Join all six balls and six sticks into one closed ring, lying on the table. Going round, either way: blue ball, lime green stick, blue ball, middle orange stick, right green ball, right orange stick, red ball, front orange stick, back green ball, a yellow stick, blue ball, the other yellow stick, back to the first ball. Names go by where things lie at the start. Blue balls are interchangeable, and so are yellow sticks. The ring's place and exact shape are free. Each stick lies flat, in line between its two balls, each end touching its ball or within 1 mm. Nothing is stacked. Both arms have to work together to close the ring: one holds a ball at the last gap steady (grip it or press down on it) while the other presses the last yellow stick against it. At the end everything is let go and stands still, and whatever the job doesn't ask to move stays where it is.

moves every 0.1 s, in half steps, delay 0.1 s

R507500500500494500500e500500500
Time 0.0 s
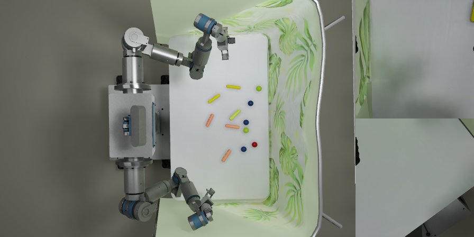C589 R545964144500600500429500430093e515933179 L574919344528596502504501400092e533900310

R528498505497480498500e503498499
R557498513493460495500e504496501
R582500525492442494500e507494500
R600500542490428493500e510492500
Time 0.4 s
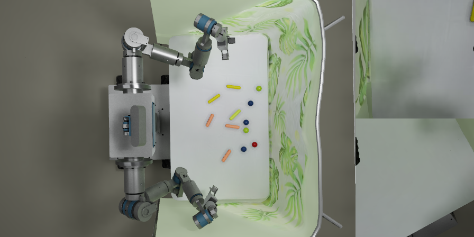C589 R556964147502600497450498413093e516932179 L574919344528596502504501400092e533900310

R612504563491418496500e513490499
R614510584491412496500e514488500
R607518606493410495500e512490501
R591528622498410499500e513490499
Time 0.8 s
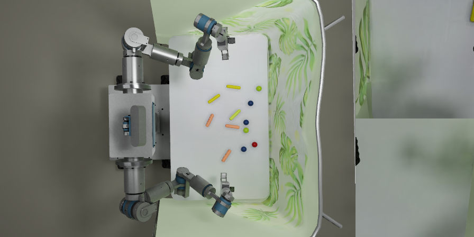C589 R577965162508599494504494400093e518930180 L574919344528596502504501400092e533900310

R572536628499414502500e514488500
R549542626501422503500e513490499
R528546617504432505500e511490498
R512546601505442506500e511490498
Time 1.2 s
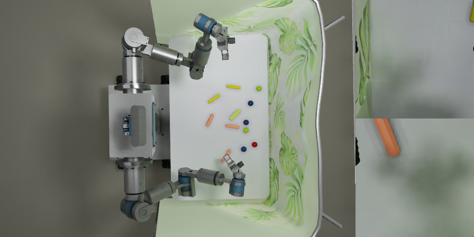C589 R591973190509600500562494421093e521928181 L574919344528596502504501400092e533900310

R502542582505454506500e508492498
R496532558504468505500e507494497
R497518529502482504500e504496498
R498508506501494503500e502498497
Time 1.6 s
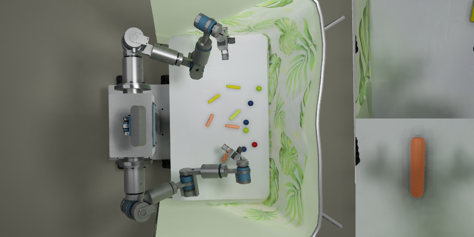C589 R592981206504600506583500445093e522926181 L574919344528596502504501400092e533900310

hold
R498500496
R498500496
R498500496
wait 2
R495508489500500500460
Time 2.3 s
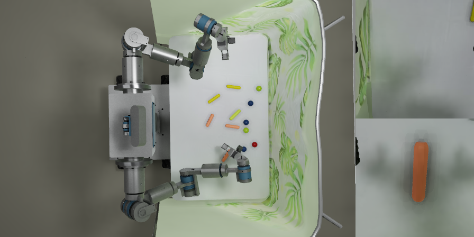C589 R592982207504600506584500445093e522926180 L574919344528596502504501400092e533900310

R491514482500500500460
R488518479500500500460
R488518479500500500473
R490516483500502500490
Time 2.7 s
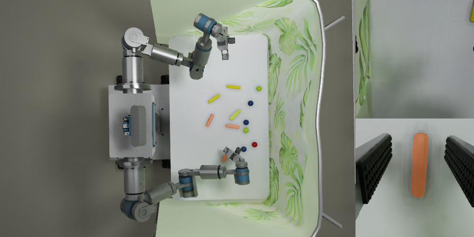C589 R590985203504600506584500445038e521929178 L574919344528596502504501400092e533900310

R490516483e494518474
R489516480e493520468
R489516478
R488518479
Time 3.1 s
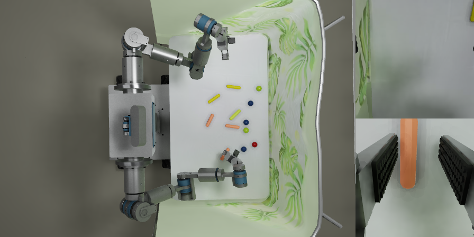C589 R588988199504600506583500444036e519933174 L574919344528596502504501400092e533900310

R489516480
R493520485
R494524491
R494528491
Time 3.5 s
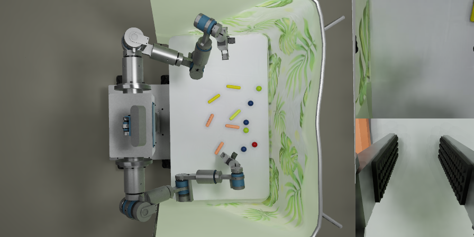C589 R586992196504600506583500444036e516936172 L574919344528596502504501400092e533900310

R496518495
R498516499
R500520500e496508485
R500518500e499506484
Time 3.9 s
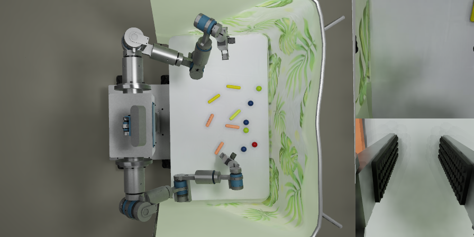C589 R586996196504600506583500444036e515938171 L574919344528596502504501400092e533900310

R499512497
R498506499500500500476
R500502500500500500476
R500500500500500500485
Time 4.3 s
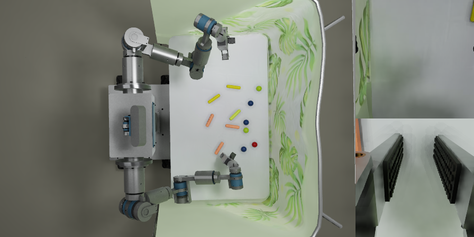C589 R586998196504600506583500445011e514938170 L574919344528596502504501400092e533900310

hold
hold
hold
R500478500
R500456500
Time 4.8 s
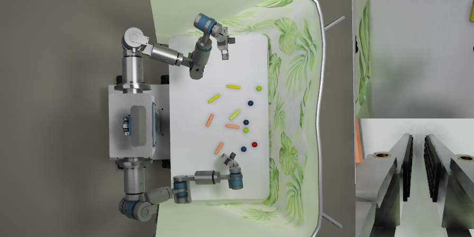C589 R585997196504600506583500445010e515938170 L574919344528596502504501400092e533900310

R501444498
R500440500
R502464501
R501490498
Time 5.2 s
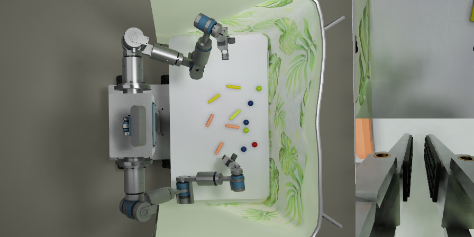C589 R586987195504600506583500445010e518935170 L574919344528596502504501400092e533900310

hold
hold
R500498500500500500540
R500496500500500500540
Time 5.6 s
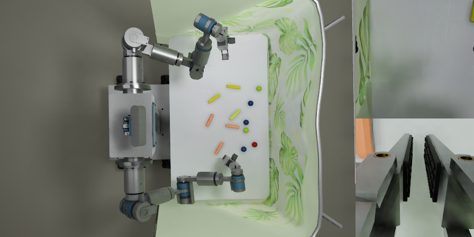C589 R586986195505600506583499445022e519935170 L574919344528596502504501400092e533900310

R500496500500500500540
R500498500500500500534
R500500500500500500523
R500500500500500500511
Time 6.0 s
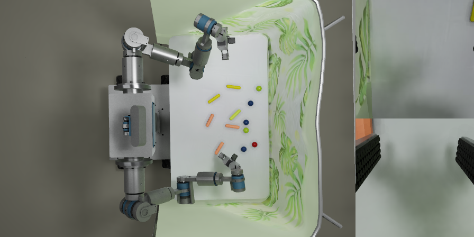C589 R586986195504600506583500445069e519935170 L574919344528596502504501400092e533900310

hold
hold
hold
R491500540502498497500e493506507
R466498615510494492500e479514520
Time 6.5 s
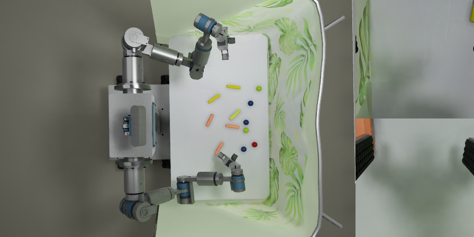C589 R585985198505600507583500444074e518935171 L574919344528596502504501400092e533900310

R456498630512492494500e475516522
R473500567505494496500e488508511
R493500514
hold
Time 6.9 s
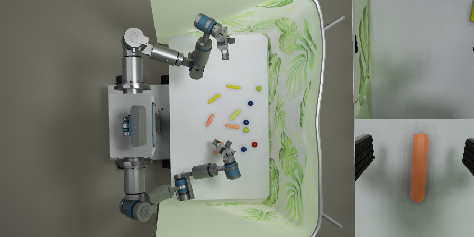C589 R579985215508599512585499448074e515937173 L574919344528596502504501400092e533900310

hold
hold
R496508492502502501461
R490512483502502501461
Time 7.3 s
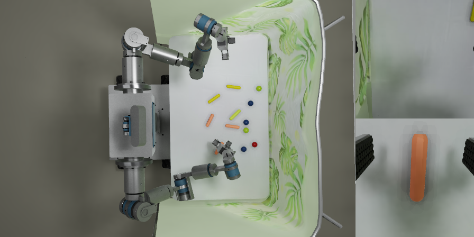C589 R579986214508599512585500447064e514938173 L574919344528596502504501400092e533900310

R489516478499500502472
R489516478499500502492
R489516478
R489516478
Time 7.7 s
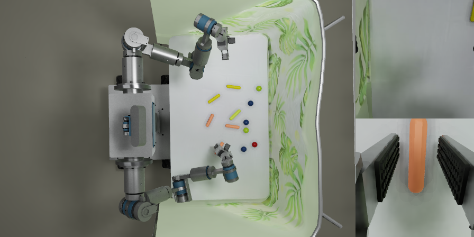C589 R577989210508599512585500447034e512940170 L574919344528596502504501400092e533900310

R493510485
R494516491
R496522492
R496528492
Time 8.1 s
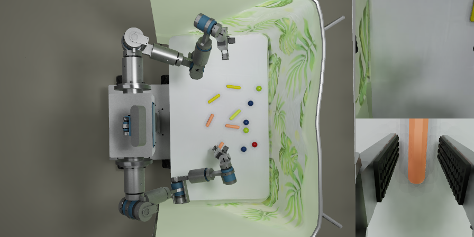C589 R575992207507599512585500447034e510942168 L574919344528596502504501400092e533900310

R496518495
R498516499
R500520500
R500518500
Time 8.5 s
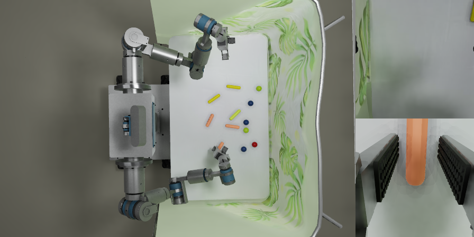C589 R575996207508599512584500446034e508944167 L574919344528596502504501400092e533900310

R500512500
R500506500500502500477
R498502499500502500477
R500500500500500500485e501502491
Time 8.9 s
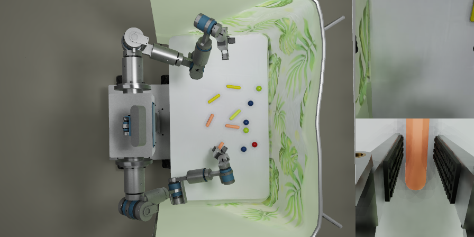C589 R575998207508599512584500446018e507944167 L574919344528596502504501400092e533900310

R500500500500500500494
R501500498498500499494
R500500500500500500494
R500478500500500500504
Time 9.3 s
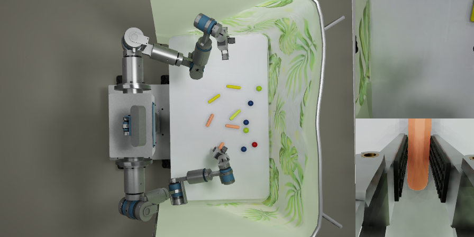C589 R575998206508599512584500446018e508944166 L574919344528596502504501400092e533900310

R500456500
R500444500
R500440500
R502464501
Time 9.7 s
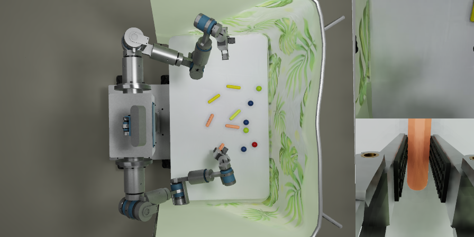C589 R575990206507599511584500446018e510942166 L574919344528596502504501400092e533900310

R503490499
hold
hold
R495498511501490498500e499500497
R478498536501468498500e501500498
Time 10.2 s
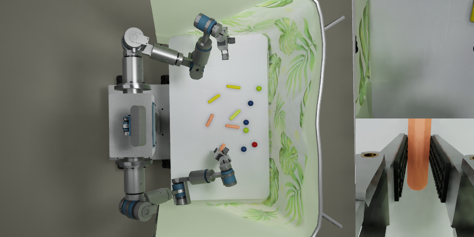C589 R575986207508599512585500448018e512941167 L574919344528596502504501400092e533900310

R457498562499444497500e504498501
R435502579499424497500e504498501
R420504581498414499500e507498500
R408510573499412502500e508496498
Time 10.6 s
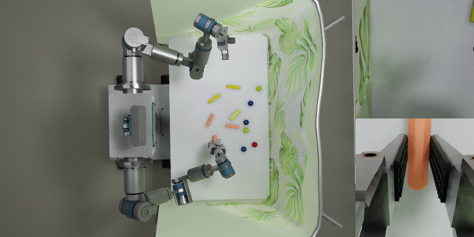C589 R562987222502599514600498498018e513941167 L574919344528596502504501400092e533900310

R410512557499418502500e507498497
R423512537499436502500e504498498
R452508520499462502500e504498498
R481504506499486502500e503498499
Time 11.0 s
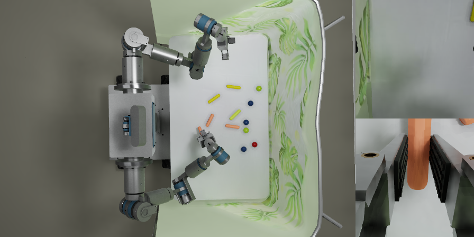C589 R547989231495599513590499544018e514940166 L574919344528596502504501400092e533900310

hold
hold
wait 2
R500512500
R500524500
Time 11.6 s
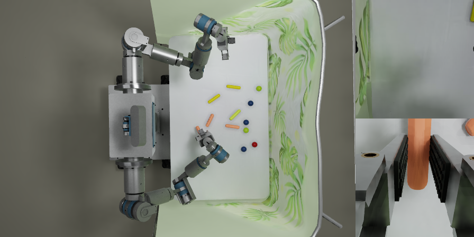C589 R546989231495599513589499545018e514940166 L574919344528596502504501400092e533900310

R501528498
R500526500
R500524500
R500520500
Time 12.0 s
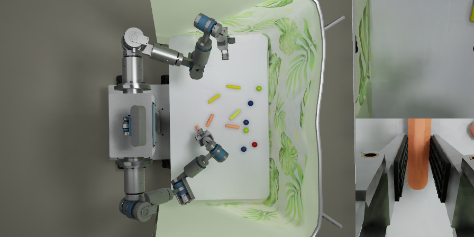C589 R546994232494599513589499546018e512942166 L574919344528596502504501400092e533900310

R498516499
R498512499
R500506500500500500519
R500502500500500500519
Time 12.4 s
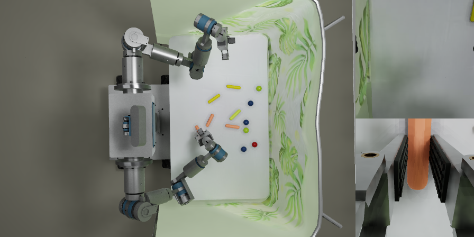C589 R546997232494599513589499546022e511943165 L574919344528596502504501400092e533900310

R501500498500500500515
hold
hold
hold
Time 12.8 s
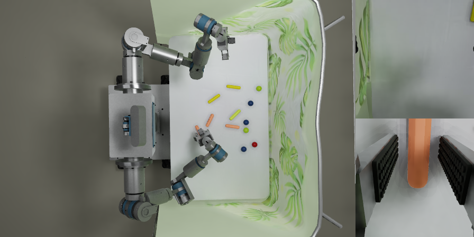C589 R546997231494599513589499546035e512942165 L574919344528596502504501400092e533900310

hold
R500478500
R500456500
R502444501500500500540
R502440501500500500540
R502464501500500500528
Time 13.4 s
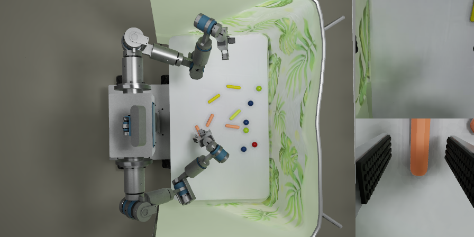C589 R546987230494599512589500545066e514940166 L574919344528596502504501400092e533900310

R499488502500500500509
hold
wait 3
R522500503503510499500e501498498
R581496510508536496500e510490500
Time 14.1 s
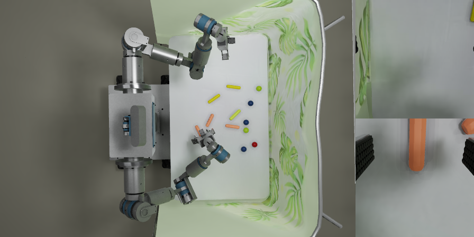C589 R548985231494599513590499543074e517938168 L574919344528596502504501400092e533900310

R651492510515570493500e520480502
R708488496521594490500e528472502
R736488472523606492500e532466503
R737492443523608494500e535460505
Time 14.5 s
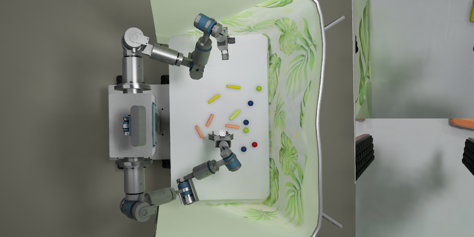C589 R587983230512596525597493479074e521933168 L574919344528596502504501400092e533900310

R712498423523600494500e532462503
R671506422519584496500e527466499
R623510435516562499500e523470502
R572504460508536498500e513482502
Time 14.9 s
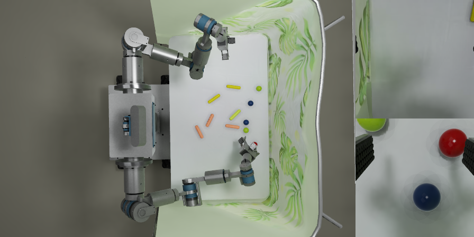C589 R625984215531592525565499424074e526927169 L574919344528596502504501400092e533900310

R525502485503514499500e504494501
R504500498
hold
hold
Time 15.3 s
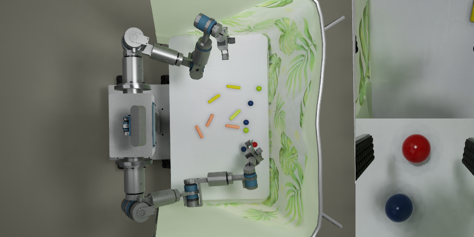C589 R628985212533591524560499420074e528925169 L574919344528596502504501400092e533900310

hold
R504510505500500500475
R506520509500500500475
R506524512500500500483
R503518509
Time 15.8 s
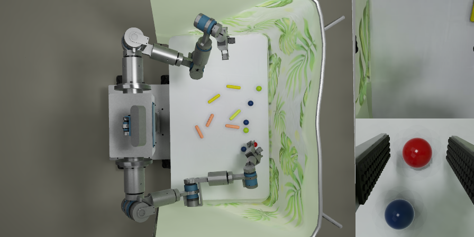C589 R629988214533591524560500420047e528925169 L574919344528596502504501400092e533900310

R503520507
R502526504
R501528503
R501518503
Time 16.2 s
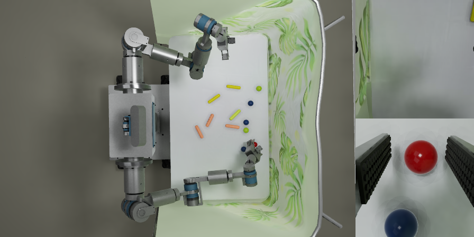C589 R630992215533591524560500420048e528925170 L574919344528596502504501400092e533900310

R500516500
R500520500
R500518500
R500512500
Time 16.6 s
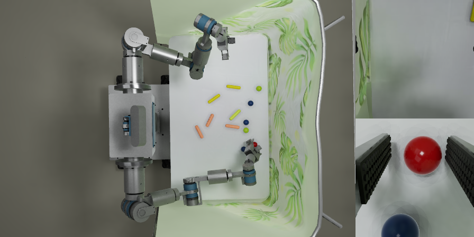C589 R630995215533591524560500420048e527926170 L574919344528596502504501400092e533900310

R500504500500500500477
R500500500500500500477
R500500500500500500485
R500502500500500500492
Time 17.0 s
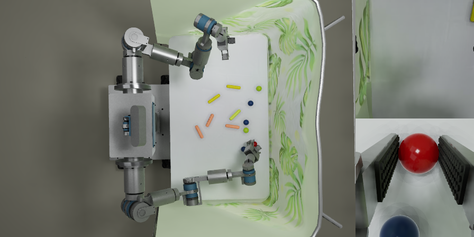C589 R630996215533591524560500420034e527926170 L574919344528596502504501400092e533900310

R500500500500500500492
R500500500500500500492
R500478500
R500456500
R500444500
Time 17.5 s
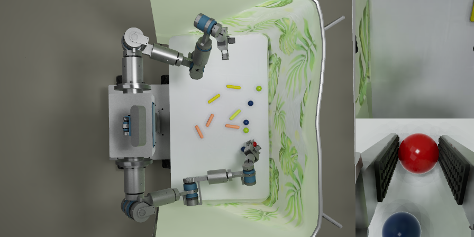C589 R629993215533591524560500420034e527925170 L574919344528596502504501400092e533900310

R502440501
R503464499
R500490500
hold
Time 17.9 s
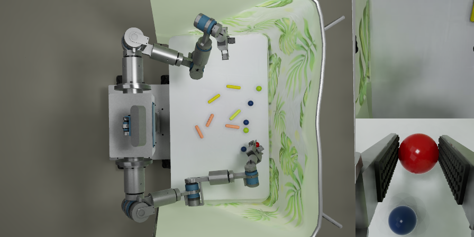C589 R630985215533591524560499420034e529923170 L574919344528596502504501400092e533900310

hold
hold
hold
R488500511500492500490e497504498
R451496542498472499490e488518499
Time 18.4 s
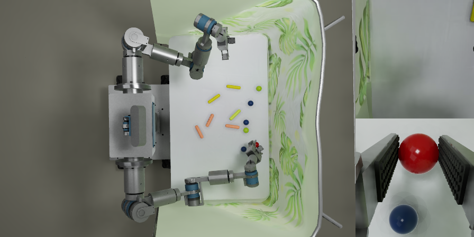C589 R629985216533591525562500421034e528925170 L574919344528596502504501400092e533900310

R397496582497446501490e474534499
R336498613496424502490e464546499
R282500624497404501490e455554498
R238506618497392501490e449556496
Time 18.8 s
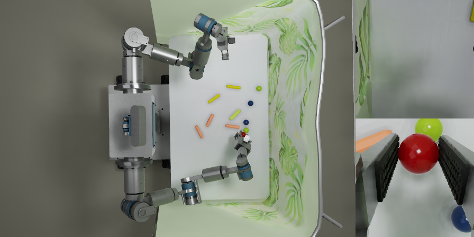C589 R603984234519592534590497456034e523931170 L574919344528596502504501400092e533900310

R216510590498390503490e449550496
R228508555498396503490e453542497
R277506523499416504490e462532498
R363502505499448504490e477518498
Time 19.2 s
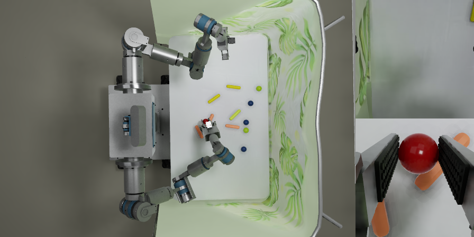C589 R548985251490593536595498532034e513940169 L574919344528596502504501400092e533900310

R447500500501482503490e491508499
R490500500
hold
hold
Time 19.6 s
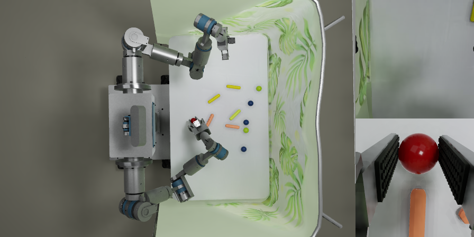C589 R535985251482592534589500546034e511942169 L574919344528596502504501400092e533900310

hold
R501510498
R502520497
R504522498
R504520498
R502518497
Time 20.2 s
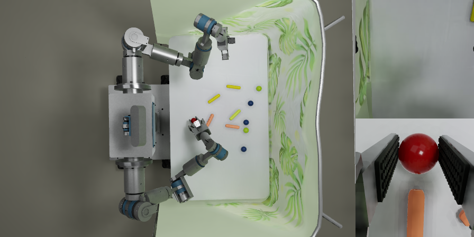C589 R536989251483592535589499546034e510943168 L574919344528596502504501400092e533900310

R502518497
R502516497
R502514497
R503512499
